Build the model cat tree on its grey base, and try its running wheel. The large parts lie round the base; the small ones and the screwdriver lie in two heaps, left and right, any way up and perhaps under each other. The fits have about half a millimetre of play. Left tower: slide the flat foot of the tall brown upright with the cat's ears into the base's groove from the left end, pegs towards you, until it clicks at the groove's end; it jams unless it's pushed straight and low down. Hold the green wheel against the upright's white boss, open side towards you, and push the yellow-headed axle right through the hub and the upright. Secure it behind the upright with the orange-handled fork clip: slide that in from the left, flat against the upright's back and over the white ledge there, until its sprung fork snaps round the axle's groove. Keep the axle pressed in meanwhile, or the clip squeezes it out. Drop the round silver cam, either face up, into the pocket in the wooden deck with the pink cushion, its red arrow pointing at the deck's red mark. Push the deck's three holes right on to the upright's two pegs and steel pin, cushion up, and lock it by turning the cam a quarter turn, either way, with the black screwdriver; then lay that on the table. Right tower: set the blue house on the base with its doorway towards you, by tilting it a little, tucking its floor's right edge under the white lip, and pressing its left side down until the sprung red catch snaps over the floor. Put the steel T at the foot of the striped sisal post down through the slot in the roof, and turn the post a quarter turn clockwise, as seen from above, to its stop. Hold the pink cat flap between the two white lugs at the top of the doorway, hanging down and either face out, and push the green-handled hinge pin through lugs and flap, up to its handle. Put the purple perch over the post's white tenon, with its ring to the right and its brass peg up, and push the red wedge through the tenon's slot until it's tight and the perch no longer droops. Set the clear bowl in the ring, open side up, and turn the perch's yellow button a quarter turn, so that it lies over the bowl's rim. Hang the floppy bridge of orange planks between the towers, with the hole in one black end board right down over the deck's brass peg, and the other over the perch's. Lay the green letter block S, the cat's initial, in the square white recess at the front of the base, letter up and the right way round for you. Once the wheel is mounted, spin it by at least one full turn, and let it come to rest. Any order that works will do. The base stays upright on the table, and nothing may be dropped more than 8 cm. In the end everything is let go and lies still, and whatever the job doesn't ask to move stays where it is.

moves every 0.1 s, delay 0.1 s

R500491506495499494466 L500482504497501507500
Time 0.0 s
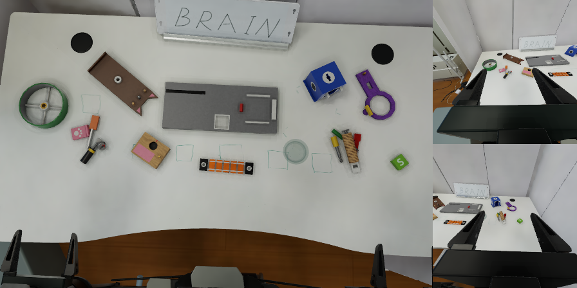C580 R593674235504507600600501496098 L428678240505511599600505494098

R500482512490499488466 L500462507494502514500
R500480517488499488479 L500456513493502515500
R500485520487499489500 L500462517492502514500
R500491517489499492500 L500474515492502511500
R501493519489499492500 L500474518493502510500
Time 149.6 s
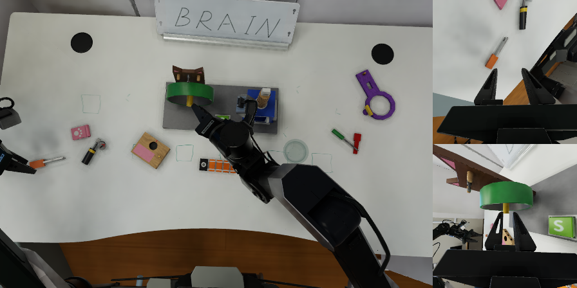C580 R495714311443538573552585496024 L397719276553582480567445450053

L496504501514510493500
L497504501515509493500
L496505501515509494500
L496504501515509495500
L496505502515509496500
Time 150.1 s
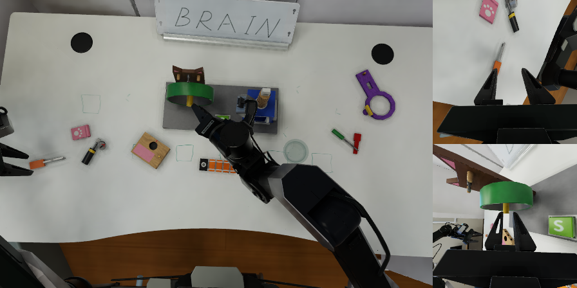C580 R495714311443538573552585496024 L396720277561579491548455425053

L496505501515509496500
L496506501516509496500
L496507501516508496500
L496507501516508497500
L495508501516508498500
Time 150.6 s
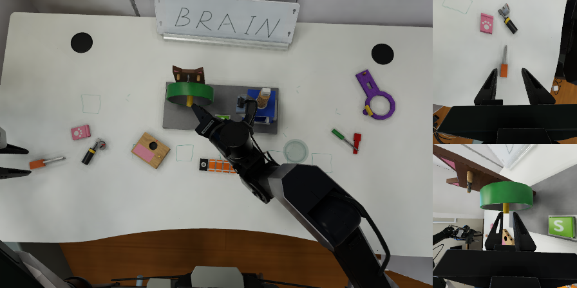C580 R495714311443538573552585496024 L394721279566575503530477407053

L497506500509504499500
L498507499506502499500
L498507501508504499500
L497509500510505499500
L497508500507503499500
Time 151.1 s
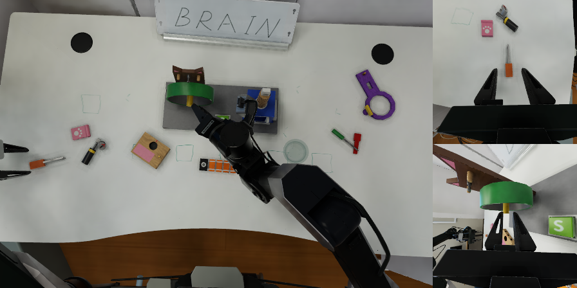C580 R495714311443538573552585496024 L393724280569572511520495402053

L498505499
L499503500
hold
hold
hold
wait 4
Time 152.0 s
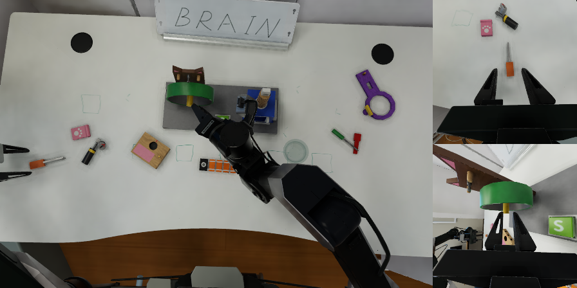C580 R495714311443538573552585496024 L393726279570570512519498402053

hold
L505504492501498500500
L510507484501496500500
L512507482499495499500
L509505488499496500500
L505504495
L503504499
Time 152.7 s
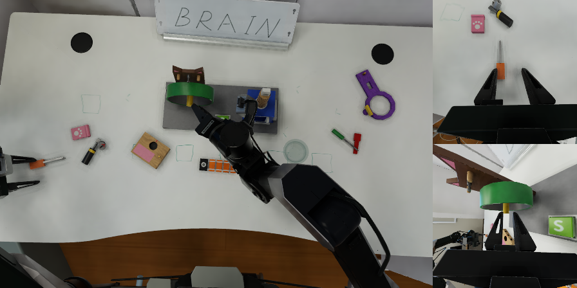C580 R495714311443538573552585496024 L396730274569570516524499403053

L500503502
L500502502
L500502502
L501502502
L500502503
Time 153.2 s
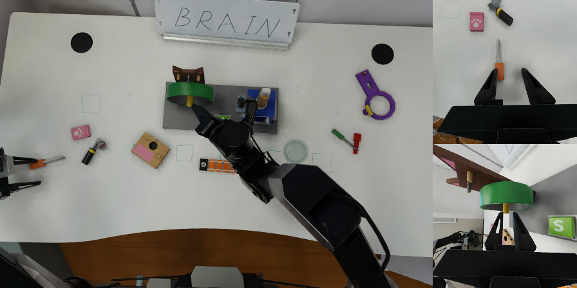C580 R495714311443538573552585496024 L396731274569570517525499403053

L499502503
L500502503
L501501502
L501499502
L501498503
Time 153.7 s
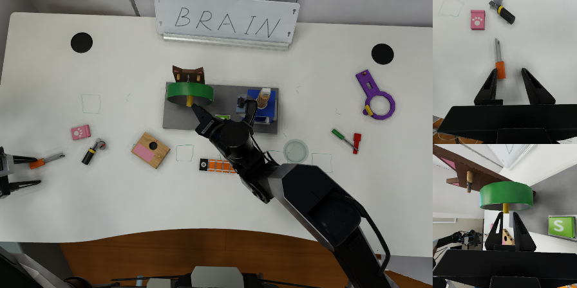C580 R495714311443538573552585496024 L396732275569570517525499403053

L499497506
L497496507
L497497506
L498498505
L498498505
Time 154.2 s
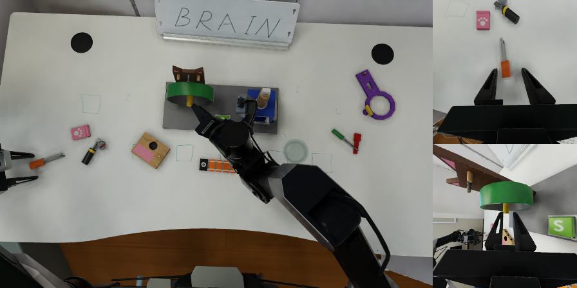C580 R495714311443538573552585496024 L394731277568571518525500403053

L497498506
L497498506
L499499504
hold
hold
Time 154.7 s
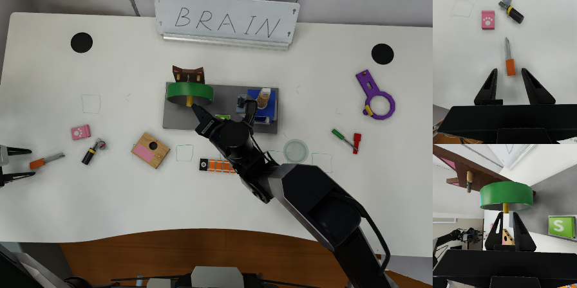C580 R495714311443538573552585496024 L393730280568571518525500403053

hold
L503501499500495499487
L504503497500489500487
L505507496500492500493
L505508498
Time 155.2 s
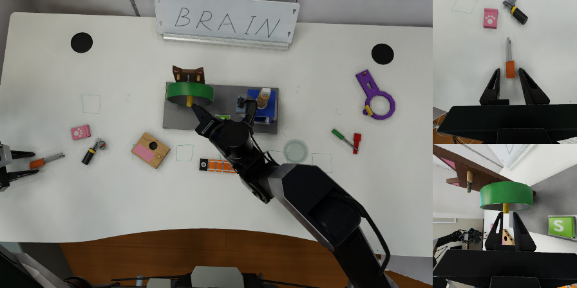C580 R495714311443538573552585496024 L394732279568570522533498405042

L502506500
L501502499
hold
hold
L500500499500500500460
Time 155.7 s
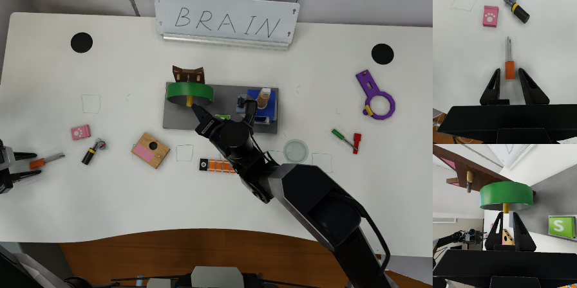C580 R495714311443538573552585496024 L395733279567570524534500406041

L500500499500500500460
L500500499500500500474
L500500500500500500483
L500500500500500500483
L500500500500500500483
L500493500
L500485500
L500480501
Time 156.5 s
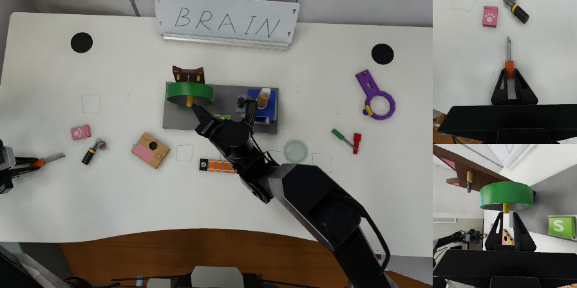C580 R495714311443538573552585496024 L395733279567570523534499406018

L499477501
L498485502
L497492502
L498497501
L498498500
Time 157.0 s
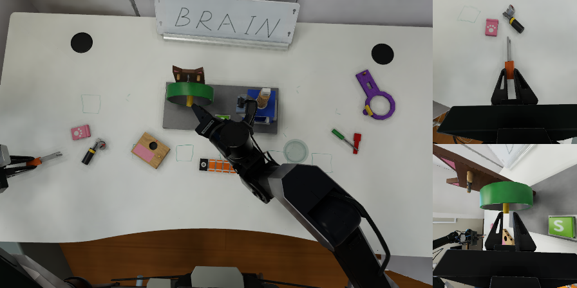C580 R495714311443538573552585496024 L395727279568570523534498406018

L498498500
L498498501
L499499501
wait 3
R499500499502498495476 L506496513502503502490
R499501499503496491476 L512492526503505504490
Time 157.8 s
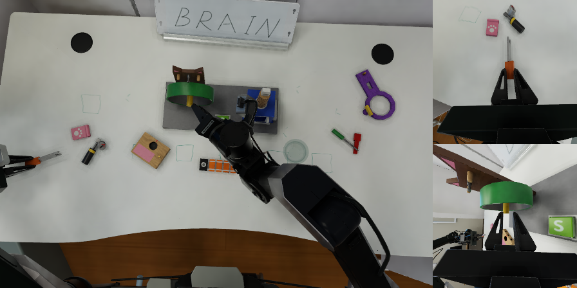C580 R495714311443539572554584497017 L395726279567570524534499406018

R498499499504495489490 L517489534505508506490
R498498500504495489500 L520490535506508505490
R497498500504495490500 L521492534507507504490
R497498500504496490500 L522494534507508504490
R498498499504496489500 L525494532506507503490
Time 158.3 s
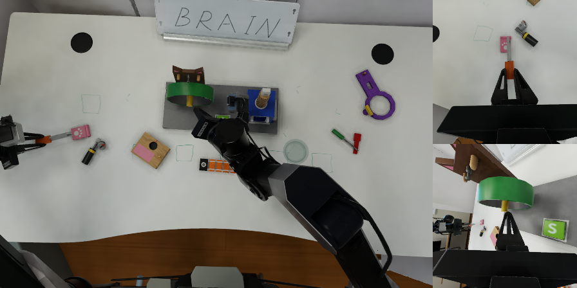C580 R494715311445546570569572507000 L403722293564573523525508403018

R497498499504495489500 L527494531506507503490
R497498499505495490500 L528494530507507502490
R498499500505496489500 L529493529507507502490
R498500499504496489500 L530494528507506501490
R497498499504495489500 L531494527507506501490
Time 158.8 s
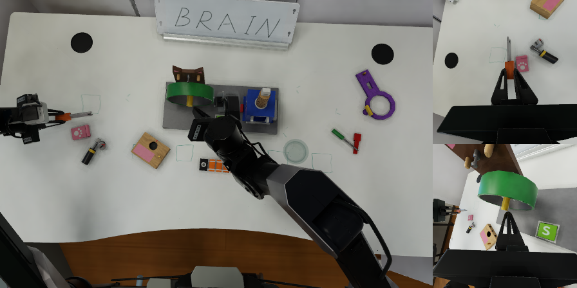C580 R494715310449552569581556517000 L415720307564573524515519403018

R497498499504495489500 L532494525507506501490
R497498500504495490500 L534493523506507500490
R497499500504495490500 L534493522506507500490
R498500500504496489500 L535494521506506499490
R498500499504496489500 L537495519506506499490
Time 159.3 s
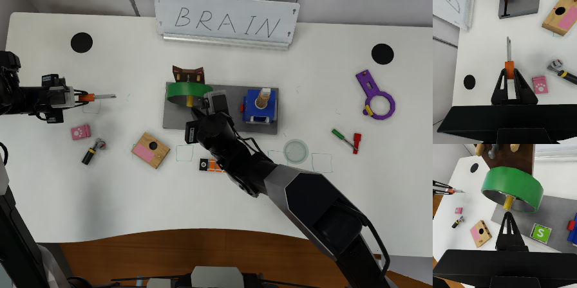C580 R493715310454557568588537528000 L430716318565571526506529405018

R497501498504495489500 L537496518506506499490
R498501499504495489500 L538497516506506498490
R498501499504496489500 L538497514505506498490
R498503499503496489500 L536498512505505498490
R497503499502497493500 L526499508503504498490
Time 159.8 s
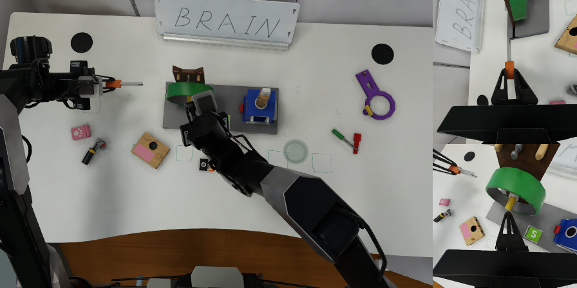C580 R492714309461561569591517537000 L447713326569567527499538408018

R498503500501498495500 L521501504502504498490
R500503499501498494500 L520502504502503498490
R499503499502498494500 L519502504502502499490
R499502499502498495500 L518502503501503499490
R499503499501498496500 L515502502501503499490
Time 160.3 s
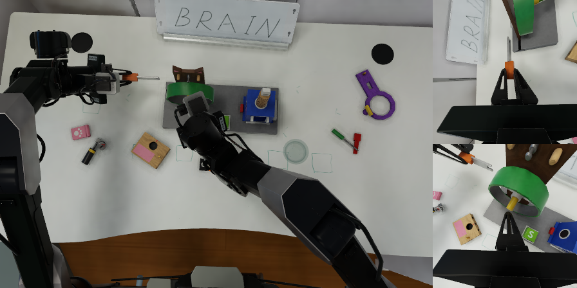C580 R491715309464563569591507541000 L456712329572564528496544410018

R500503500500499497500 L511504501
R499503500500499497500 L510503501
R499503499501499497500 L510502501501501499490
R499503499501499497500 L510502501
R499503499 L510503501500502499490
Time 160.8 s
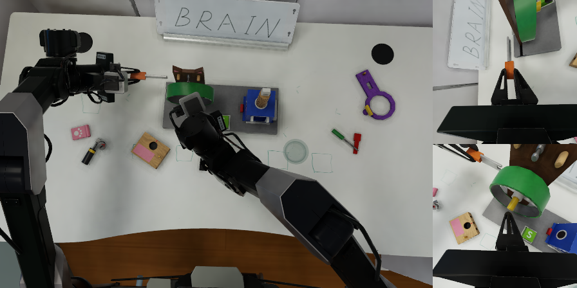C580 R491715309466564569590502543000 L460712330573562528495546411018

R500503500 L507503500
R500502500 L504504499
R500502500 L502503499
L502502499
L502502499
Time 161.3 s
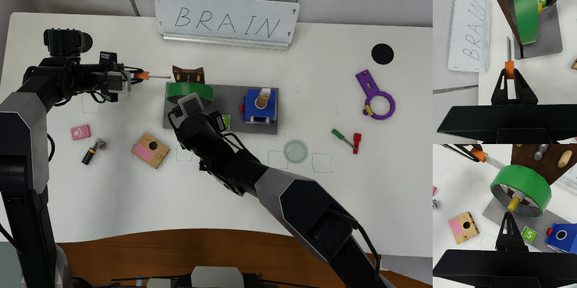C580 R491715309466564569590501543000 L462712330574562527494546411018

L502502499
L502502499
L502501499
hold
hold
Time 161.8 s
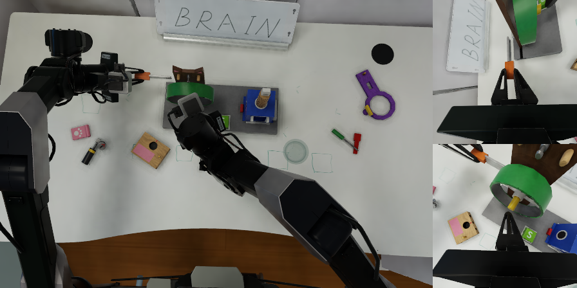C580 R491715309466564569590501543000 L462713330574562527494545411018

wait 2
R500500502500499499500 L503503500499500501490
R500501505 L505505501498500502490
R500500508 L508504500
R499501508500499501500 L508502500
R500501505 L508500500
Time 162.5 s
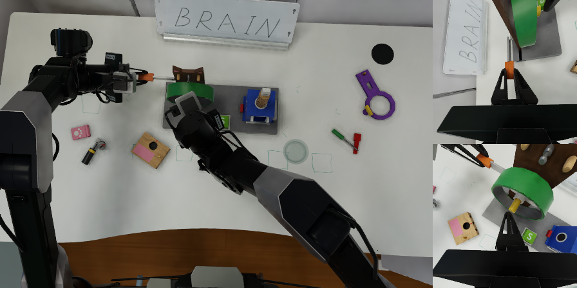C580 R490715310465564568589500545000 L465714329574563525493543410018

R502502503 L508499501
L507499499
L507500497
L506501495
L506499496
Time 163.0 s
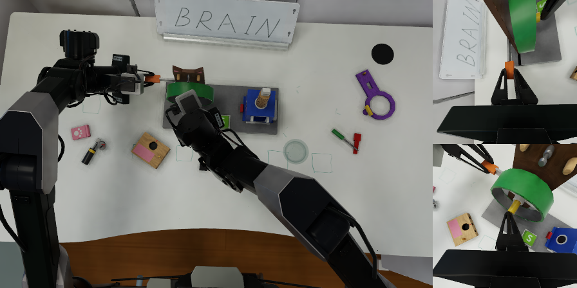C580 R490716311465564568589500545000 L468715329574563524493543410018

L504498497
L505499498
L505501498
L506502498
L506503498
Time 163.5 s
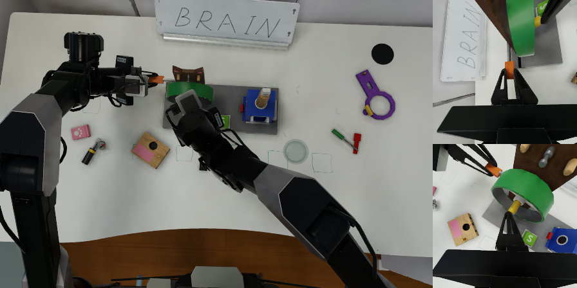C580 R490715311464564568589501546000 L470715328573563526493544411018

L504502498
L502502498
L501501498
L501501498
L501501498
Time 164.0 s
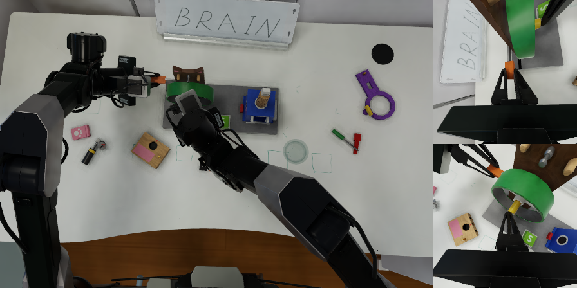C580 R490715311464564568589501546000 L471715328573563526493545411018

L501501498
hold
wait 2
L501500499
L502499498
L503499498
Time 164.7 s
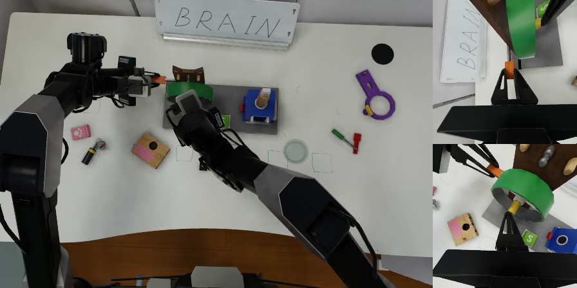C580 R490716311464564568589501546000 L472715328573563526494544411018

L504499499
L505499499
L505499499
L507499500
L509500500
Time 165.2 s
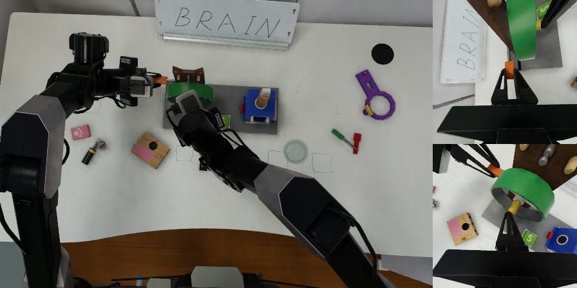C580 R490716311465564568589501546000 L473715328573564526494544410018

L510500499
L510500499
L509501499
L510501499
L508501499
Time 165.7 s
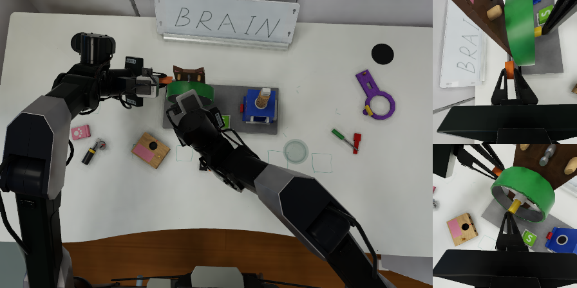C580 R490716311465564568589501546000 L476714328573564527494544411018

L505501499
L503501499
L503501499
L503501499
L503501499
L503501499
L503501499
L503501499
L503501499
L503501500
L503501499
L502501499
L502501500
L502501500
L502501499500500500514
L502501499500500500509
L502500499500500500506
L498497502
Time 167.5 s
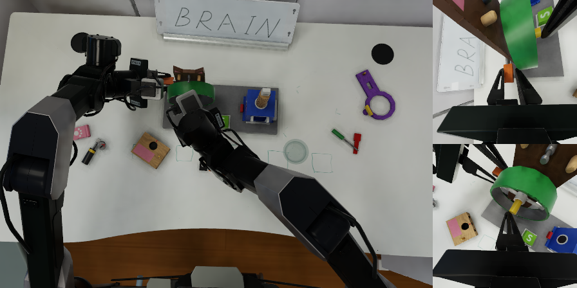C580 R490716311465565568589500546000 L478716327572564526493544411026

L498496502
L498496501
R499499493 L490493501
R499499485 L483490502
R509492479498507501540 L476488502
R518485477496514503540 L473488505
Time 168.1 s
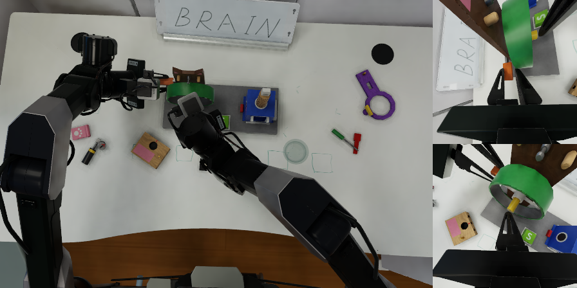C580 R492716309467564569591501542005 L476714326574563523492543410026

R519481479496516505534 L474488506501497502500
R521483483496516505514 L476486508502497502500
R521488486496515504500 L485492493500493500500
R519491488496514503500 L492500478497487498500
R513493490497510502500 L494502475496489499500
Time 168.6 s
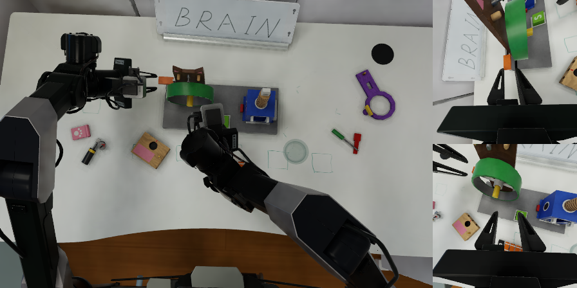C580 R502710302483566573599510513044 L470711323574563525498539408026

R515494490497511502500 L496501479497488499500
R519495489496515504500 L498501483496484498500
R522495489495516504500 L499504481494483497500
R522494490496516504500 L499505485494484497500
R522495491496517504500 L499505492495483497474
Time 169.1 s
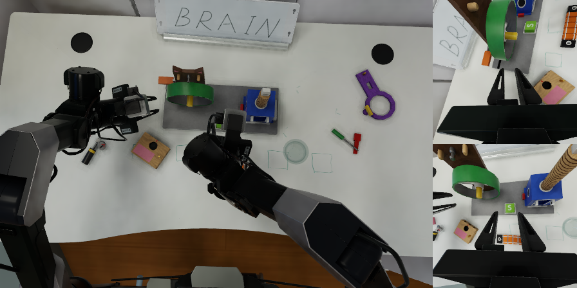C580 R511708298498570572597517486044 L471714312571562533522525406026

R522496492496517504500 L500506495494483497474
R522496493495517503500 L500507500494483497488
R522496494495517504500 L499507504494483497500
R522497495496517504500 L499508511494483497500
R524498496496517503500 L500509515493483497500
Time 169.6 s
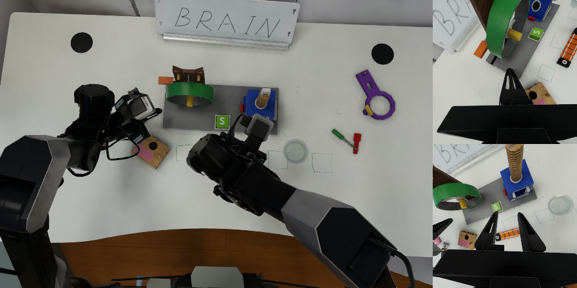C580 R522707294514575565586523455044 L473717310564563544550509414000

R523499496496517504500 L501510522494485498500
R523500496496518504500 L502508528496487498500
R523500496495518504500 L505505521499492500500
R522501497495517504500 L507504511500496501500
R522503498495517504500 L504502505
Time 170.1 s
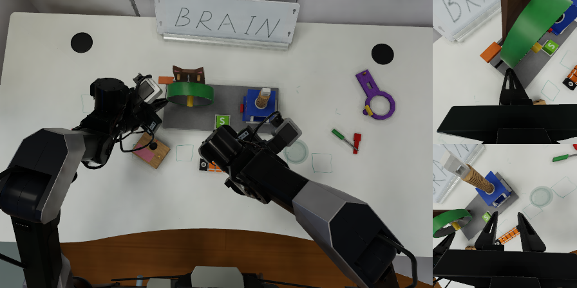C580 R534707292527580554565526429044 L477721316559565548565498424000

R522504497495517504500 L499499506
R523506497494517504500 L496498508503498501500
R523506498494518504500 L495497508503498501500
R523506499495518504500 L495496508503498501500
R522507499495517504500 L495496508503498501500
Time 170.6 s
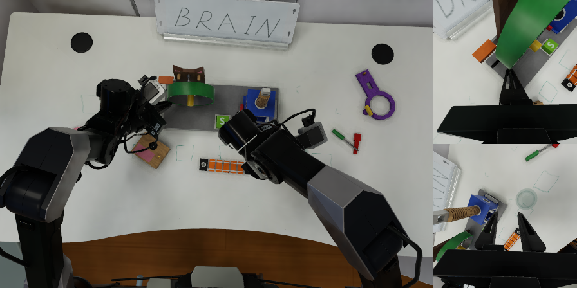C580 R545708292534586538536525410044 L478722316558566548565498424000

R522508499494518504500 L496496507
R523508500494518504500 L497497505
R523509501495518503500 L498498503
R523509500495518504500 L499498502
R522510501494518504500 L500499502
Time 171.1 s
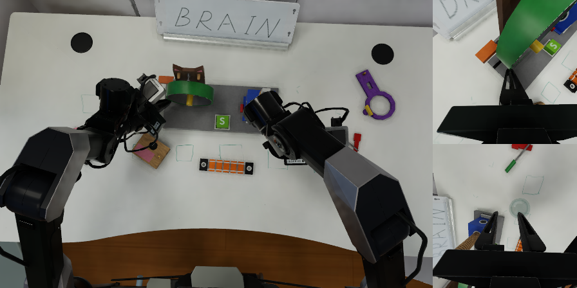C580 R557711293536591521504521402044 L478722317557566549566499425000

R522510502494518504500 L500499502
R522512503494518504500 L500498501
R522513502494518504500 L500498501
R522514504495518504500
R521514504495518504500
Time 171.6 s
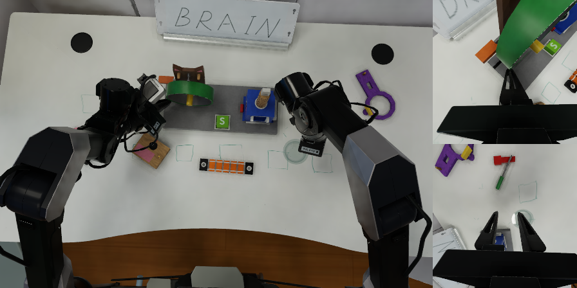C580 R568715295532595503471513405044 L478722317557566549566499425000

R521515505494518504500
R519515505494515504500
R514513504496511503500
R509512503496509502500
R506510502497507502500
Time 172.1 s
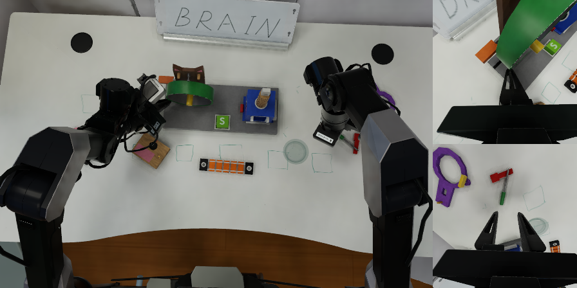C580 R578721298525596491447506415044 L478722317557566549566499425000

R504510502497505502500
R504508501497505501500
R504507502498505501500
R503507501498504501500
R503507500497504501500
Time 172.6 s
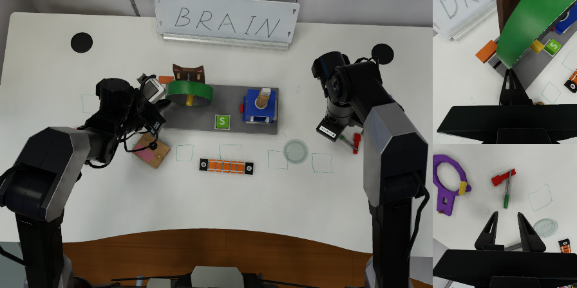C580 R580724300522597487440503420044 L478722317557566549566499425000

R503507500497504502500
R501505499498502501500
R500503497
R498501497
R498500497
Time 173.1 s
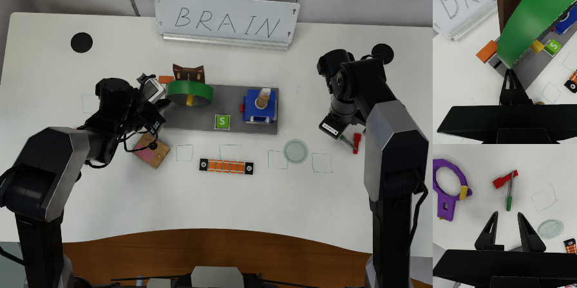C580 R582726301520597485437501423044 L477722317557566549566499425000

R498500497
R499501497
R499501498
hold
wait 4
L500475500
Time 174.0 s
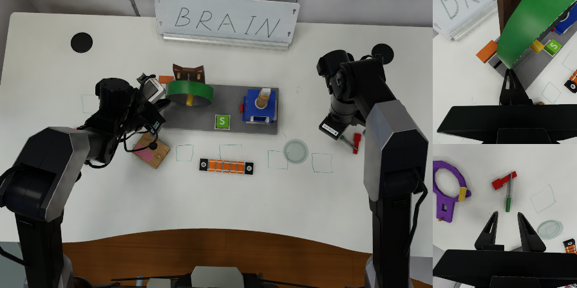C580 R582726300520597484436501423044 L477722317557566549566499425000

L500451500
L501431501
L504424501503501498500
L504453499
L500488493
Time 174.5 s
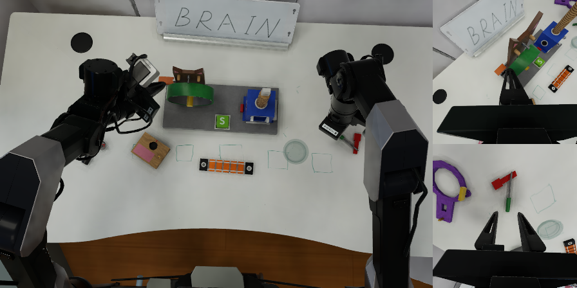C580 R582726300520597484436500423044 L477696321557562554567503425000

L500512490493501501500
L500517490492501502500
L499517491493500502500
L499516491494500501500
L500513493495500501500
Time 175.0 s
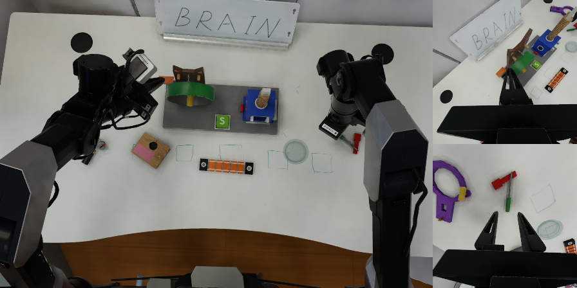C580 R582726300520597484436500423044 L477693320558562553566502425000

L500509496497500501500
L500504498
L500502499
hold
hold
